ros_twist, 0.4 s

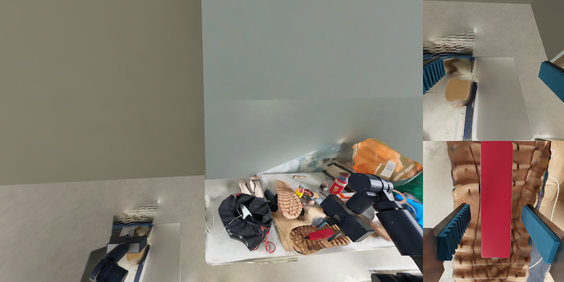R 482 -517 61, -5 26 -97, 99 17 0, 50. L 572 415 -137, 74 0 -68, 2 -100 3, 91. Base. Camera 145 1 758, 85 0 -53, 0 -100 0

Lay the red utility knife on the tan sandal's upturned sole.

right_twist: {linear: {x: -0.001, y: 0.001, z: 0.023}, angular: {x: -0.01, y: 0.01, z: 0.00}}
right_gripper: {position: 0.051}
left_twist: {linear: {x: 0.000, y: 0.000, z: 0.000}, angular: {x: 0.00, y: 0.00, z: 0.00}}
left_gripper: {position: 0.091}
cmd_vel: {linear: {x: 0.000, y: 0.000}, angular: {z: 0.000}}
